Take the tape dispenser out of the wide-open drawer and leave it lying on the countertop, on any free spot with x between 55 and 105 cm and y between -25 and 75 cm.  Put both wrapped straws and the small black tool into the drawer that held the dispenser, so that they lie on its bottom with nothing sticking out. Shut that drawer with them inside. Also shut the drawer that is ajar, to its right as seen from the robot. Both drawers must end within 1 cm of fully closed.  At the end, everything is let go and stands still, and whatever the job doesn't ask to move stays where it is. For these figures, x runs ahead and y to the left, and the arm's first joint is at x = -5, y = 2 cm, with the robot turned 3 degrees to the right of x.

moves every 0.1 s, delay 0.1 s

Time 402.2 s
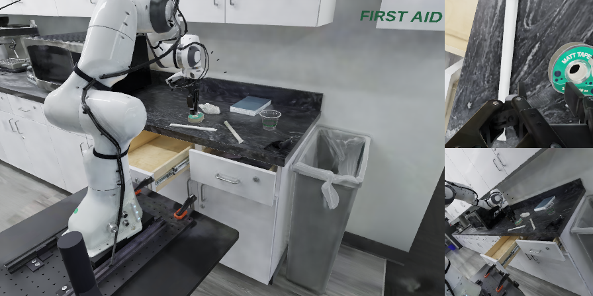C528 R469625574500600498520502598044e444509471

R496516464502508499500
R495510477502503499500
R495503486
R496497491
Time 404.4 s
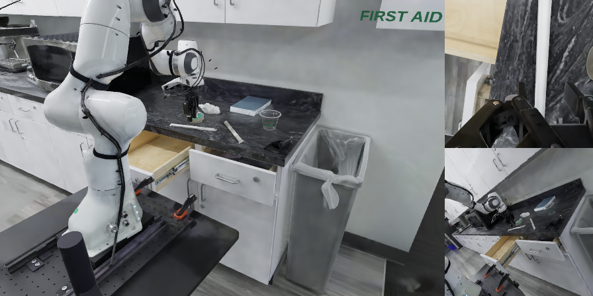C528 R468629563500600500529500596044e442502464

R501502501
R501502501
hold
hold
hold
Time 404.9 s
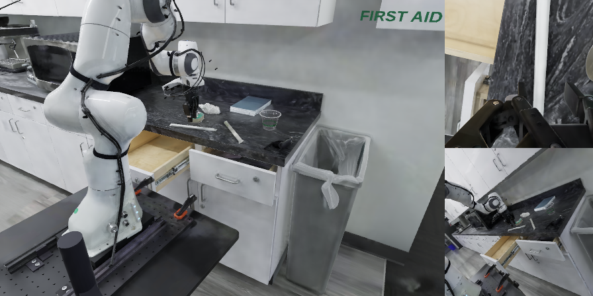C528 R468630564500600500529500596044e443503465

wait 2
R500512501
R501526503
R501532503
R501534503
R501524502
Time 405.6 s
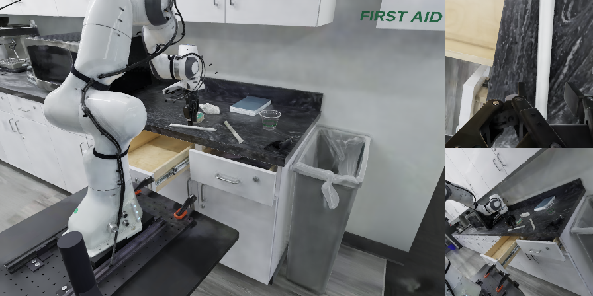C528 R468637563500600498529502596044e443505468

R501512501
R501503501
R501498501
R501499501502500500460
